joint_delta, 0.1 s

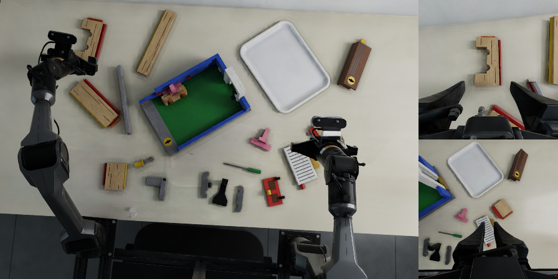R joints -1 77 -55 1 50 -3, 305 -305 180, 41 1 -91, 1 -100 0, 20. L joints 16 130 -94 -23 36 40, 528 402 54, 49 -8 -87, -15 -99 1, 97. Camera 127 -26 1315, 14 1 -99, 7 -100 0

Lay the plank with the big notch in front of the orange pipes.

R474467573502469491499 L498498490499496494501
